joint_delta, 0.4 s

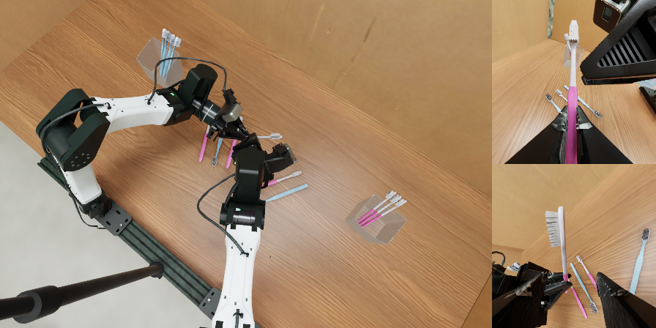R joints 33 88 56 -3 4 58, 388 -23 196, 74 37 -56, -15 -72 -67, 53. L joints -9 111 63 8 68 24, 396 23 166, 12 -96 -24, -95 -18 24, 11. Camera 170 -147 946, 21 15 -97, 62 -79 1

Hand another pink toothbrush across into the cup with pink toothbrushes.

R491547543528495491501 L506491509502515502489
